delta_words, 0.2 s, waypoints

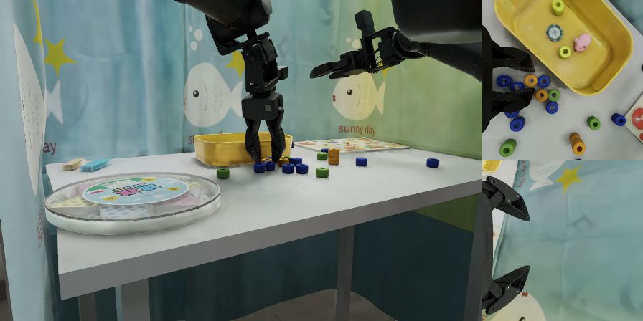R 247 -25 1254, -61 29 73, 77 1 64, 92. L 61 178 905, 9 97 23, 91 1 -41, 33. Camera 194, 0 19 98, 100 0 0

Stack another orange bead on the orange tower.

L right 0 close 14
